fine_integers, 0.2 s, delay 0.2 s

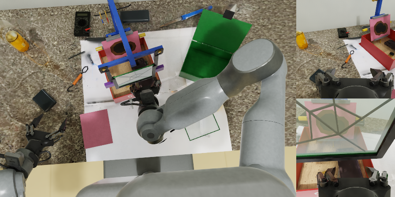R 452 -5 79, 73 6 -68, 16 -98 9, 78. L 298 329 174, 79 -21 -58, -26 -97 1, 89. Camera 129 1 1044, 24 -2 -97, -7 -100 0
45178,-488,7899,28515,2787,12469,7765,29843,32928,17444,26611,-3404,13739,8940

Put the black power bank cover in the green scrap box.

46625,246,5999,28567,2631,12336,7844,29843,32928,17444,26612,-3404,13739,8940
